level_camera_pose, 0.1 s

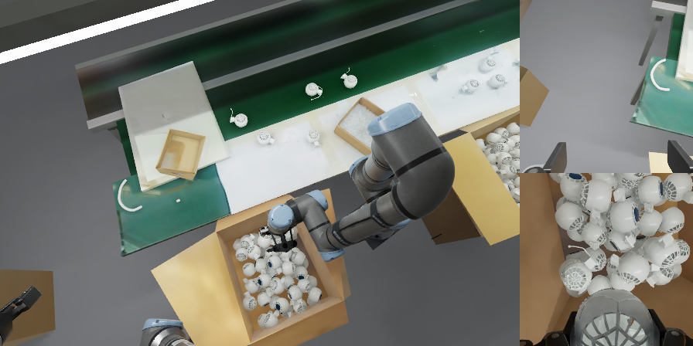R 67 1282 180, 1 100 0, -97 1 -26, 63. L -589 834 -52, -28 87 40, 81 -1 59, 87. Camera 1379, 0 95 31, 100 0 0
R517820295501600500403501474063 L353709237472587540581499559087

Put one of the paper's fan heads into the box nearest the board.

R516833290501600500403501474023
